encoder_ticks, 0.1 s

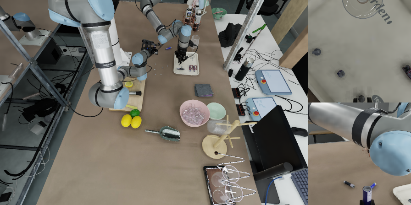R joints 17 -68 89 2 87 13, 350 -15 174, 34 88 -34, 93 -36 0, 12. L joints -37 -157 -49 -104 -116 -111, 581 -11 40, 0 0 -100, 76 -66 0, 17. Camera 417 -1132 1011, -3 57 -82, 100 6 0
2240,1270,3061,2072,3032,2197,12,1628,266,1486,868,732,783,17

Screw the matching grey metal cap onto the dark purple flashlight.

2240,1270,3061,2072,3032,2197,0,1634,261,1513,845,736,781,17
